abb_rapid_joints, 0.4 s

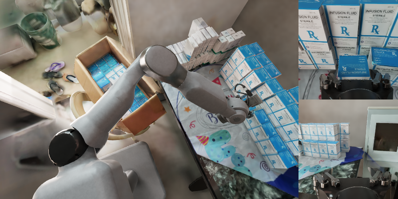R joints -99 63 71 134 36 -34 -25, 419 -331 174, 93 24 -29, 26 -97 2, 88. L joints 140 64 -90 -75 -138 10 -42, 758 145 88, 71 3 -71, 5 -100 0, 77. Camera 194 100 843, 13 33 -93, 93 -37 0
T_ROB_R: MoveAbsJ [-98.6,63.3,71.5,134.2,36.0,-34.1,-25.4], vmax, fine, tool0;
T_ROB_R: g_MoveTo 87.8;
T_ROB_L: MoveAbsJ [140.4,64.0,-90.1,-75.2,-137.8,10.4,-42.4], vmax, fine, tool0;
T_ROB_L: g_MoveTo 76.9;

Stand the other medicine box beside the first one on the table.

T_ROB_L: MoveAbsJ [135.0,59.0,-91.0,-86.3,-139.9,9.5,-48.3], vmax, fine, tool0;
T_ROB_L: g_MoveTo 76.4;
